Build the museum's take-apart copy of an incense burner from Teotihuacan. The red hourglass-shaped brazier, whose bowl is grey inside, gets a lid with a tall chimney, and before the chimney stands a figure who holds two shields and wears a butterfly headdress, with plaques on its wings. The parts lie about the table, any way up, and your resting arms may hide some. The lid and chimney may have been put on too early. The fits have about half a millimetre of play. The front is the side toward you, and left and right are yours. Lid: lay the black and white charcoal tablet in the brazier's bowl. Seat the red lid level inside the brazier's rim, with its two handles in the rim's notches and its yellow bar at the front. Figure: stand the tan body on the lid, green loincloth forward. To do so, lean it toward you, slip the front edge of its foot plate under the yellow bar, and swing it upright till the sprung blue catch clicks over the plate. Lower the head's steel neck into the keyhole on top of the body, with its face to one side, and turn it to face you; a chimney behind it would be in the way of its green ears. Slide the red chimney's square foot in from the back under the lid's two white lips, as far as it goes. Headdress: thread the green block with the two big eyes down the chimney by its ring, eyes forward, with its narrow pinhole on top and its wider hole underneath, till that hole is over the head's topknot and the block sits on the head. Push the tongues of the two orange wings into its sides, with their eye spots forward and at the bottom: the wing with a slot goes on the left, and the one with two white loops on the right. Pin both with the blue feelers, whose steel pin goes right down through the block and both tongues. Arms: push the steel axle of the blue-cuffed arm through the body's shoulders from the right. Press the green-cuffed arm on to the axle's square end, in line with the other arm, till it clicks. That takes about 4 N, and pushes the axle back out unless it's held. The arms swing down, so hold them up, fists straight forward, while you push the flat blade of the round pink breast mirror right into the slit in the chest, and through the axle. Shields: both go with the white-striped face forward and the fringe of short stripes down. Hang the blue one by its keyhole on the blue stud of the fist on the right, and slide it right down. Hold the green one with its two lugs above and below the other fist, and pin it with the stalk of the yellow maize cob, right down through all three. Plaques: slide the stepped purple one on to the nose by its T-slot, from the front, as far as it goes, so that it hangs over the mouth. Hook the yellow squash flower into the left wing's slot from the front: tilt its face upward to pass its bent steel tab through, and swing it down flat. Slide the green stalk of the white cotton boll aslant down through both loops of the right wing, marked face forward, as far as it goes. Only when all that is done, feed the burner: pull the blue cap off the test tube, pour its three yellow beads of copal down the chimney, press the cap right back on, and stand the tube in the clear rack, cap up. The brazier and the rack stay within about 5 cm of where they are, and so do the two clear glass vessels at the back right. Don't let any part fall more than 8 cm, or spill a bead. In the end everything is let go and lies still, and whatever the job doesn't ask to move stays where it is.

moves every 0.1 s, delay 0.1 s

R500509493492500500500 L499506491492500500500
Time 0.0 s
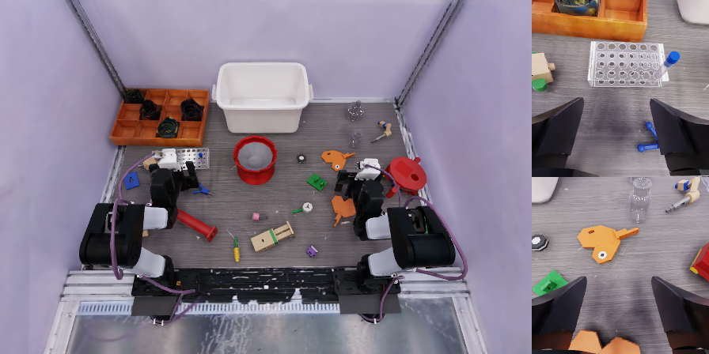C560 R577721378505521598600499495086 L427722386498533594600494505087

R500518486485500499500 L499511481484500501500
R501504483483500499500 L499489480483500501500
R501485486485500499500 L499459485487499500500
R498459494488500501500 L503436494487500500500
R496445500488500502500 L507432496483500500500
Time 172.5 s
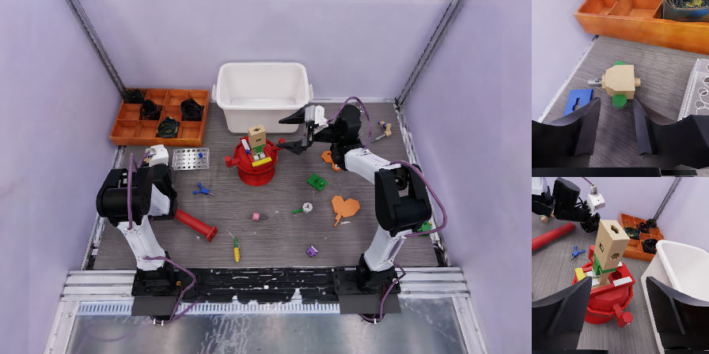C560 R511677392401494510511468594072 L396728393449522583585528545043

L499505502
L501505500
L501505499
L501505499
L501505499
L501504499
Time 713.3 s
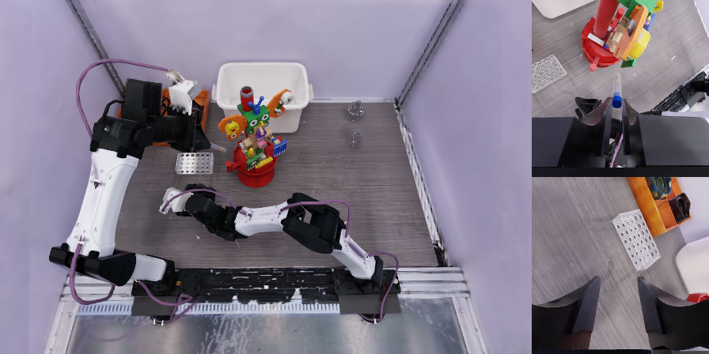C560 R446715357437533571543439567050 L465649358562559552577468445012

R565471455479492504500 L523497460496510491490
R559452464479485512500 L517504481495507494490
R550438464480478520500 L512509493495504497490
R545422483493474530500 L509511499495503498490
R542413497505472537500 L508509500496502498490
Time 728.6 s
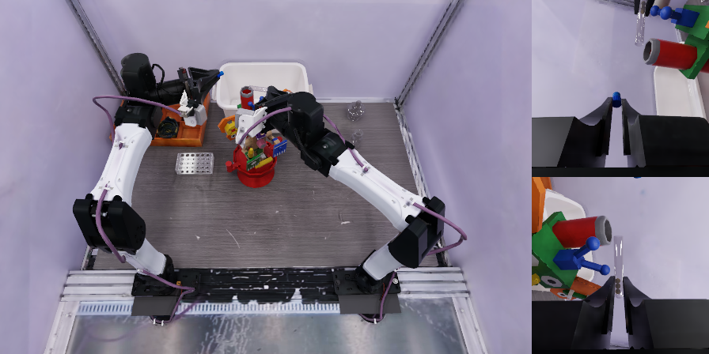C560 R502636394442512580506402519010 L471631401595503530504598479012

R501496500499501493491
R501495500499501496491
R502494500
R501493499
R501493499
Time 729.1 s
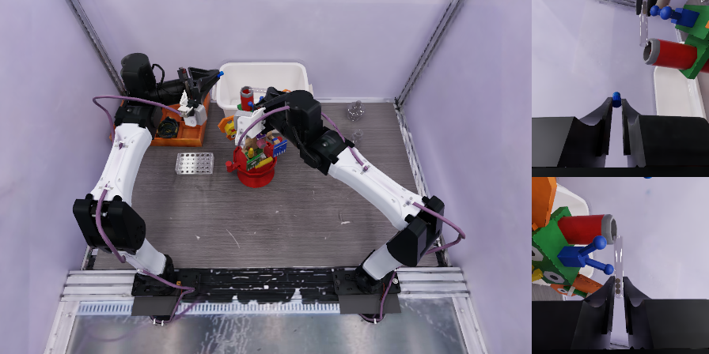C560 R502637394443516580500402520010 L471631401595503530504598479012

R501494499
R500496500
hold
hold
hold
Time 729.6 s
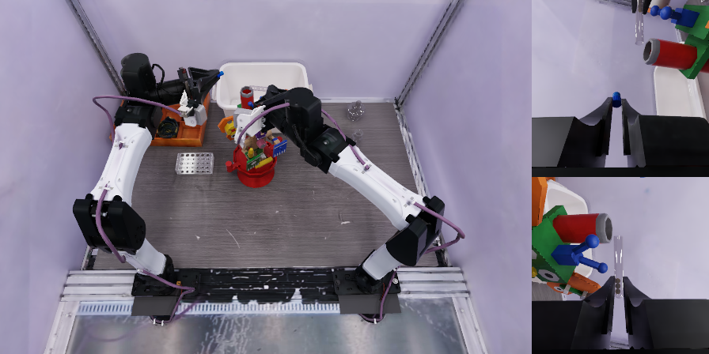C560 R502635394443517581500402521010 L471631401595503530504598479012

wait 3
R500498500500500498491
R500498500500500497491
R500498500499500496491
R500501500498500495491
R500503500498501494491
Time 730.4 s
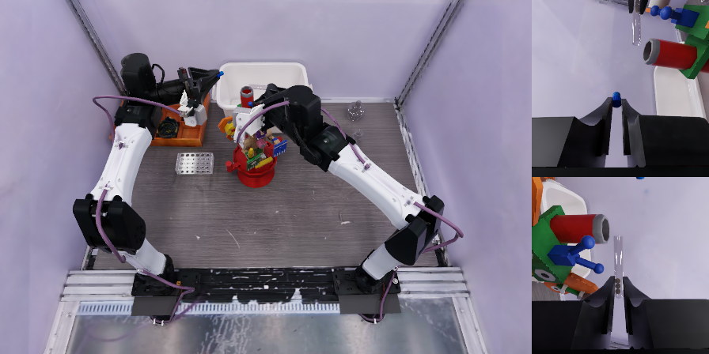C560 R502634394443518581498402520010 L471631401595503530504598479012

R500505500497501493491
R501506500498501493491
R502505500498500494491
R502505500498500495491
R501504500498500496491
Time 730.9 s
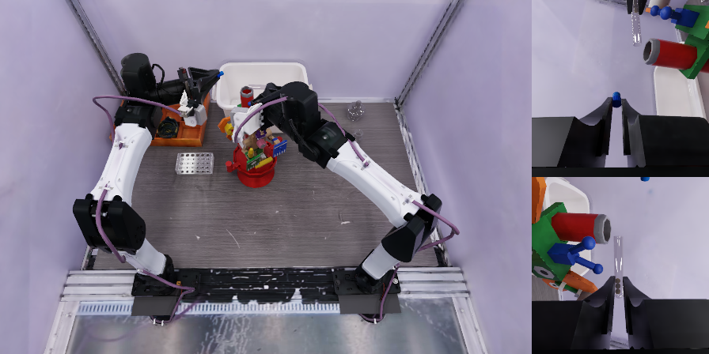C560 R501634394445523580492403522010 L471631401595503530504598479012

R501503500499500497491
R501503500499500497491
R501503500499500497491
R500502500499501497491
R500499500
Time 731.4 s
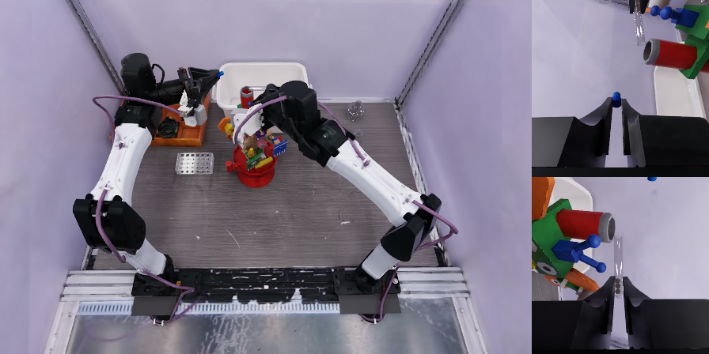C560 R502635394446526580488403523010 L471631401595503530504598479012

R500499500500500498491
R500498500500500498491
hold
R499498500500500498491
hold
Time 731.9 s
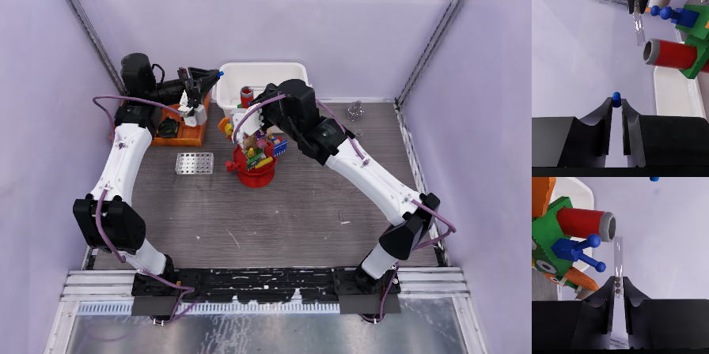C560 R502634394447527580486404523010 L471631401595503530504598479012

R499500500499500497491
hold
R499499500
R500499500500500498491
R500499500500500497491
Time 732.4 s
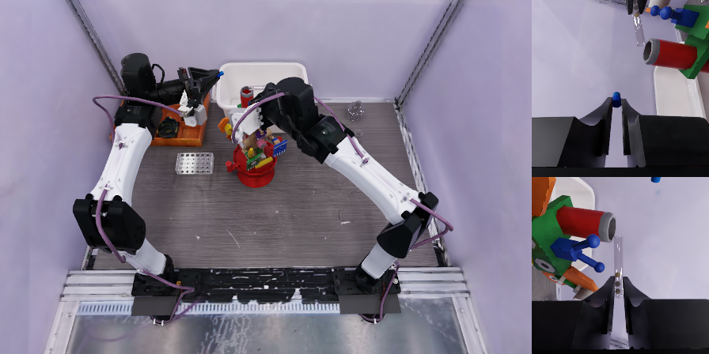C560 R501634394447529580483404524010 L471631401595503530504598479012

hold
hold
R499499500499500498491
hold
R499498500500500498491
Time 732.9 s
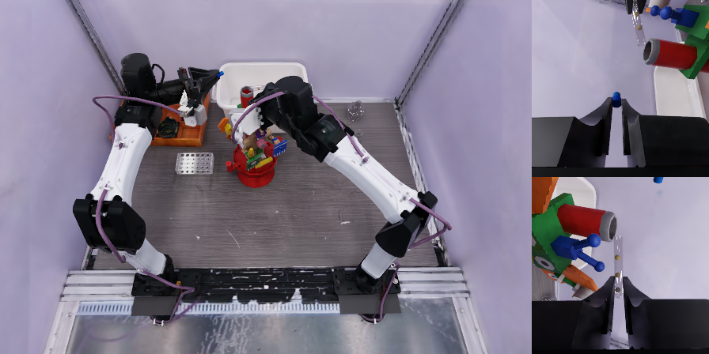C560 R501633394448531580481405524010 L471631401595503530504598479012

hold
R500501500500500497491
R500499500
R500498500500500498491
R500499500499500498491
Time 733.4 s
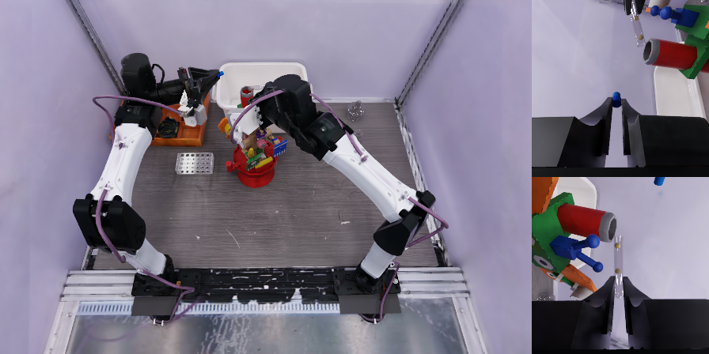C560 R501633394449532580478405524010 L471631401595503530504598479012

R500499500499500497491
hold
hold
R500502500499500497491
hold
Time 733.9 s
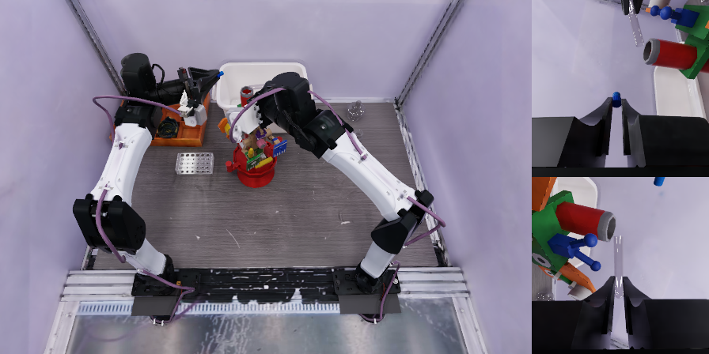C560 R501633394450534579476406525010 L471631401595503530504598479012

hold
hold
hold
hold
hold
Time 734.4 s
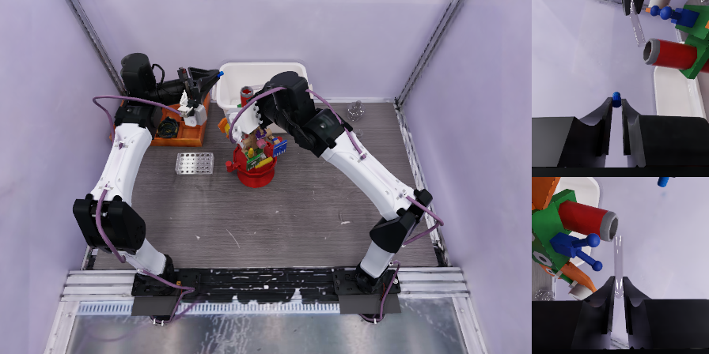C560 R501633394450536579474407526010 L471631401595503530504598479012

hold
hold
hold
hold
hold
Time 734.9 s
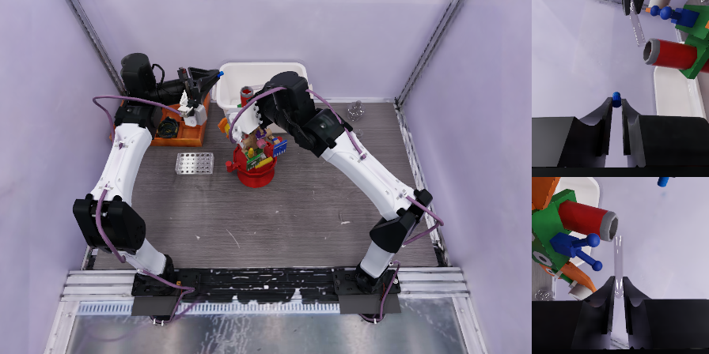C560 R501633394450535579474407526010 L471631401595503530504598479012

hold
hold
hold
hold
hold
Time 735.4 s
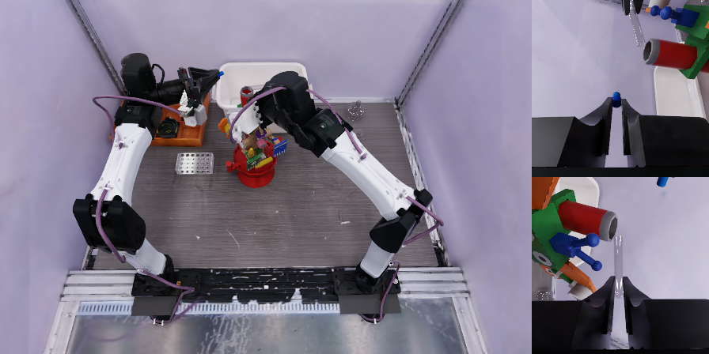C560 R501633394450535579474407526010 L471631401595503530504598479012

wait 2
R496490498499499505491
R493480496498498510491
R490472480494493523491
R489472464490489535491
R492475446486483543491
R496469432486480549491
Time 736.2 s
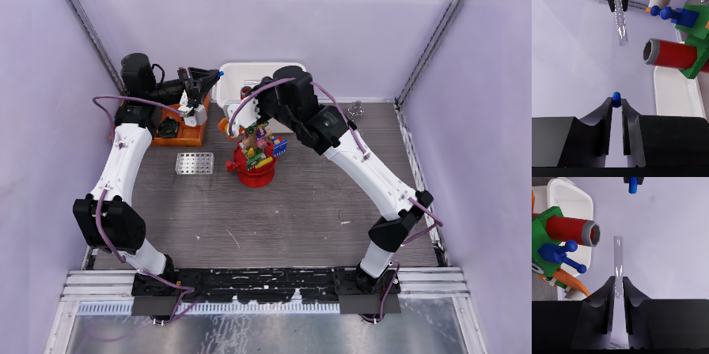C560 R498628390440529575493405531010 L471631401595503530504598479012

R493468436489479549491
R485472445491478547491
R473493462490478540491
R464514475489478533491
R462527480488478528491
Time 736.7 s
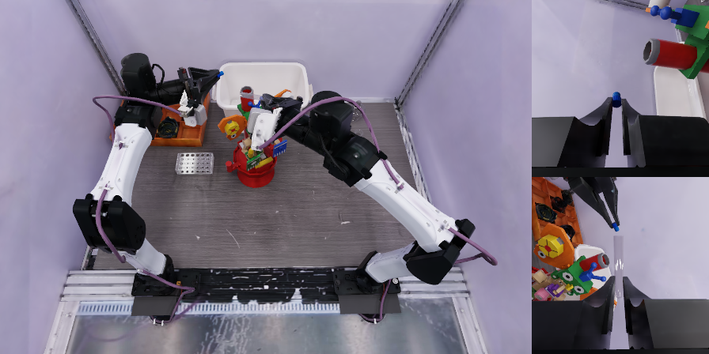C560 R496624373419502558530415544010 L471631401595503530504598479012

R464529479488478526491
R471525474490478526491 L500507497486498499490
R475523471491478525491 L500515494473495497490
R481522465491476524491 L498516484458491494490
R485519460492475524491 L496509474451488492490
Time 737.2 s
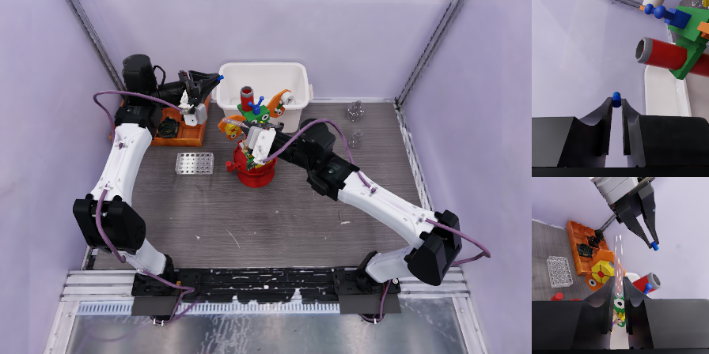C560 R485643368409490541536432563010 L470638402594508533506591460012

R492530456490476520491 L496498459449486491490
R497544454488477516491 L495487448450485490490
R498544462487483508491 L494486439450483490490
R497536471489489502491 L494490436449482490490
R493507478494492503491 L493496433448480490490
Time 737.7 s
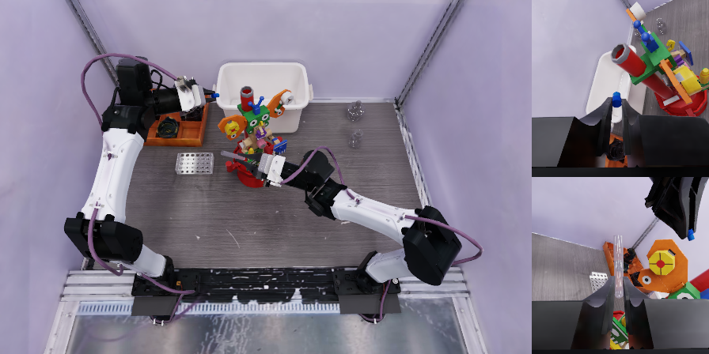C560 R482659356405481524531447579010 L468638386588522541525552418012

R490494481497494503491 L492499431447479490490
R494496487498496502491 L491500430448476490490
R497497492498497502491 L491498430450475490490
R500497497 L494500435453473490490
R501497499 L496502440455472490490
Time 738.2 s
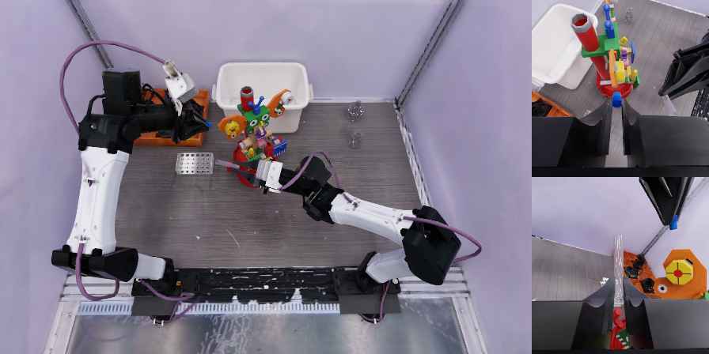C560 R479658352404480520527448581010 L464639363579541545552495414012

R501497499 L500505449461475492490
R501497499 L502506456467478493490
R501497499 L504501469478484495490
R501498499 L504497477487490496490
L503495487494494497490
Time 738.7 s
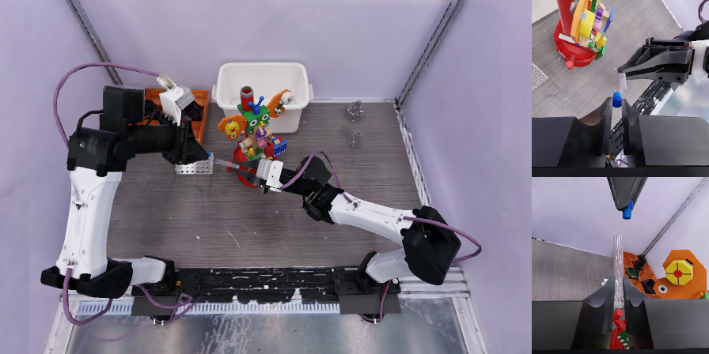C560 R479658352404479520528450582010 L465642347571555544568462437012

L502495494498497498490
L502494498
L502493498
L502493499
L503493499503501498490
